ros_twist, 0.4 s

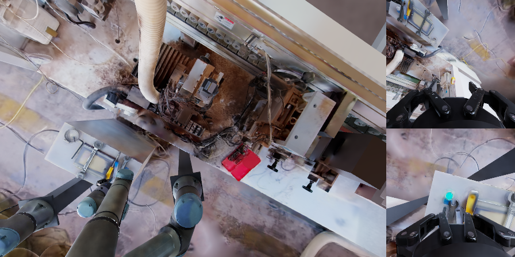R 61 40 234, 0 0 -100, 41 91 0, 41. L 373 445 784, 46 3 -89, -1 100 3, 88. Camera 397 -401 1280, -9 -6 -99, -14 -99 7

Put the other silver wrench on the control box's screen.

right_twist: {linear: {x: 0.043, y: -0.030, z: 0.009}, angular: {x: 0.00, y: 0.00, z: -0.10}}
right_gripper: {position: 0.034}
left_twist: {linear: {x: 0.000, y: 0.000, z: 0.000}, angular: {x: 0.00, y: 0.00, z: 0.00}}
left_gripper: {position: 0.088}
